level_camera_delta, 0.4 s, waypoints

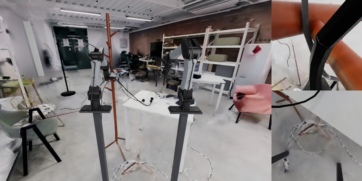R 236 295 1067, -23 91 34, 97 18 17, 97. L -313 339 1293, -9 75 66, 25 65 -71, 6. Camera 1407, 0 34 94, 100 0 0

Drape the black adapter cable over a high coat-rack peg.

R499500500500501500501 L493510512502501498494
